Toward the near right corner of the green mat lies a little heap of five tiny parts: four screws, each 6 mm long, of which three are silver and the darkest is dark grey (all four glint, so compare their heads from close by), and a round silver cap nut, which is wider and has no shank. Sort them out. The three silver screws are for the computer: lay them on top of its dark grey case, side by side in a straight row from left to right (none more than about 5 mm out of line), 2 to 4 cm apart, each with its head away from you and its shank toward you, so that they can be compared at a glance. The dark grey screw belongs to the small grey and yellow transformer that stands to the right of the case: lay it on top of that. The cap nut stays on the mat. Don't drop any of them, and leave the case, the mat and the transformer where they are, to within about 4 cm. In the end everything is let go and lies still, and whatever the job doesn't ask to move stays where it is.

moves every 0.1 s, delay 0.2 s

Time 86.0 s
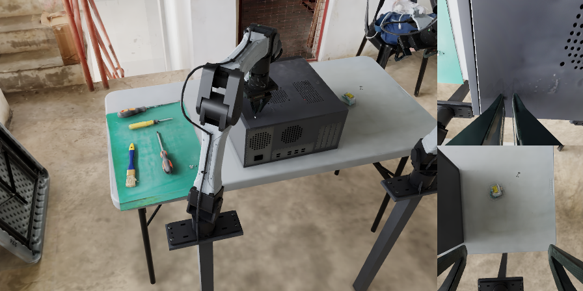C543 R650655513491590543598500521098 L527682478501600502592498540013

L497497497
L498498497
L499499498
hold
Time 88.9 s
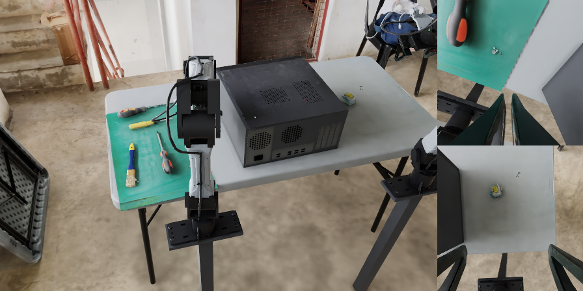C543 R650655513491590543598500521098 L486700462501600493572505569011

L492530508508493501500
L491534505506492501500
L491529506505492501500
L492524508505493501500
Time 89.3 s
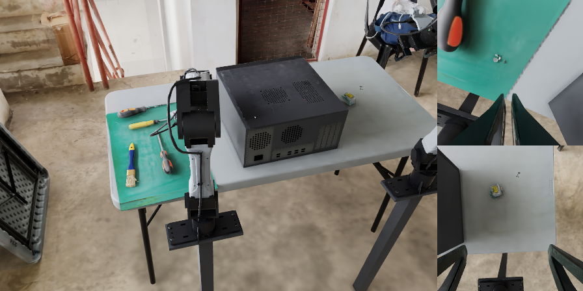C543 R650655513491590543598500521098 L483710461501600494569504573011

L493522506505494501500
L494520504504494501500
L495517503503495501500
L495515503503495501500
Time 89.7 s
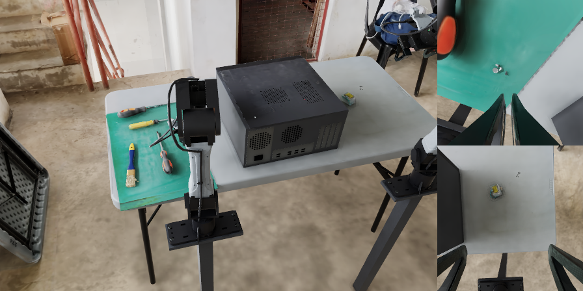C543 R650655513491590543598500521098 L481717462501600496565502576011

L496511502502496500500
L496510501502497500500
L496511500502497500500
L497512499501497500500
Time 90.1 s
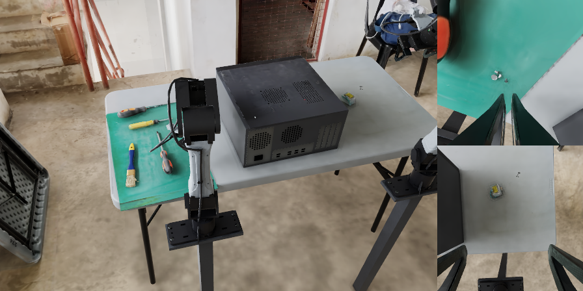C543 R650655513491590543598500521098 L481721463501600497562502578011

L497512498
L498509499
L498506499
L499505499
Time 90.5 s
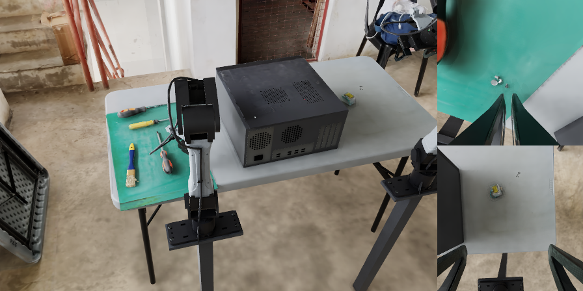C543 R650655513491590543598500521098 L480723463501600497562502579011

L499504499
L499504498
L499504498
L499504498
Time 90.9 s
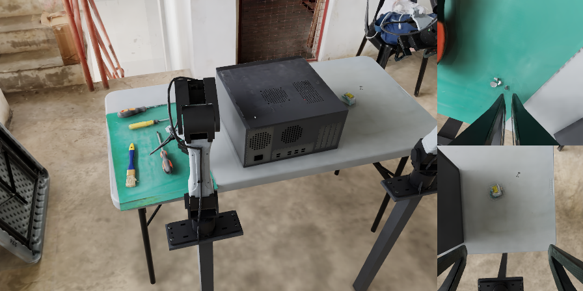C543 R650655513491590543598500521098 L480723463501600498562501579011

L499502499
hold
hold
hold
